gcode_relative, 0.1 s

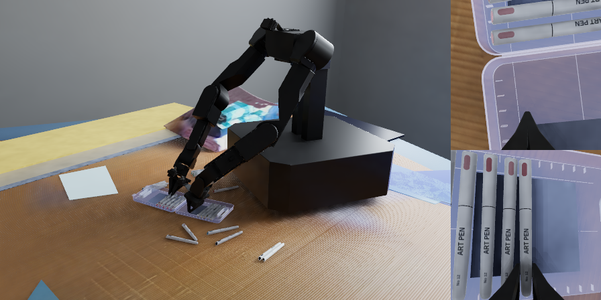R 520 -76 24, 53 21 -82, 68 -69 26, 11. L 483 96 15, 30 -31 -90, -79 -61 -6, 0. Camera 908 1682 881, -32 -88 -34, -94 35 0

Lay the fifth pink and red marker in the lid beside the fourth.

T1 G91 G1 X0.7 Y-0.7 Z0.1 A0.0 B0.0 C0.0 S0.0
